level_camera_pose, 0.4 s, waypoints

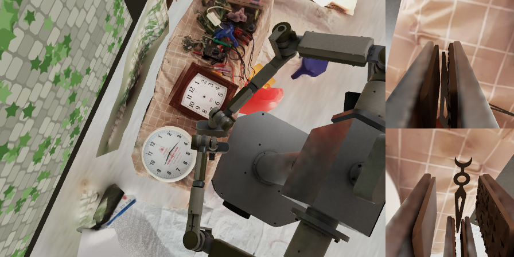R 97 1378 116, 3 96 -28, 100 -5 -5, 23. L 98 1393 61, 4 100 -5, -100 5 6, 5. Camera 1496, 0 99 12, 100 0 0
R524845279503596472600495495023 L524848265504600495400505506005

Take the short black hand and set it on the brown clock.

R524845275503596471600496495022 L524848265504600495400505506002
